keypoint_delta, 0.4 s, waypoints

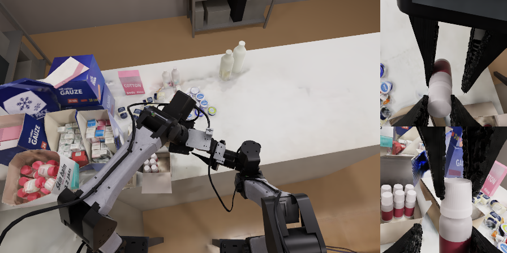R 21 722 269, -92 11 36, 33 -26 91, 39. L 4 676 272, 38 92 13, -19 21 -96, 21. Camera 878, 0 90 44, 100 0 0

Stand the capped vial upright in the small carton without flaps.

R512505494500504502506504509 L500500500503498511499502492
